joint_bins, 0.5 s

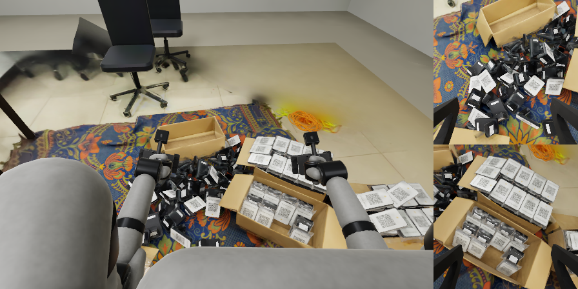R joints 6 15 1 -97 0 40 -1, 587 -284 742, 73 -13 -67, 2 -98 20, 89. L joints 6 14 -1 -98 0 40 -1, 586 265 739, 74 9 -67, -5 -98 -19, 90. Torso joints 640. Base. Camera 64 61 1364, 69 0 -72, 1 -100 2

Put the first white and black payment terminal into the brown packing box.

128 128 128 128 128 128 128 252 128 128 128 128 128 128 128 253 128 147 135 127
